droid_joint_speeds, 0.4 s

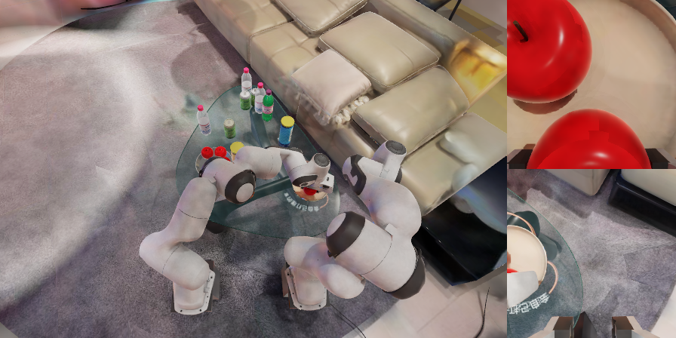R joints -9 -23 -31 -153 -16 132 47, 301 -504 263, 0 0 -100, -51 -86 0, 26. L joints -31 52 -28 -91 32 136 -9, 391 -319 57, 1 -1 -100, -34 -94 1, 67. Camera -192 -14 1268, 51 -1 -86, -3 -100 0

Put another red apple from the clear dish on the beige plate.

[0.00, 0.00, 0.00, 0.00, 0.00, 0.00, 0.00, 0.67, -0.02, 0.04, 0.02, 0.02, 0.01, 0.02, -0.01, 0.20]
